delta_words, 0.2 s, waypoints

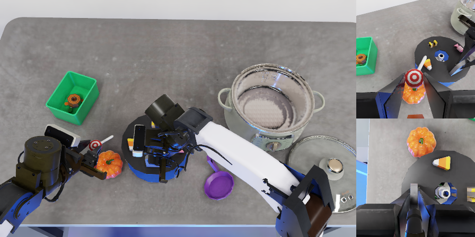R -56 770 308, -42 91 2, 2 -1 100, 10. L -193 702 309, 35 62 70, 89 0 -45, 29. Camera 904, 1 88 48, 100 -1 0

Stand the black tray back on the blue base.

R down 7 away 1 tipaway 0 close 10 L tipaway 0 close 29
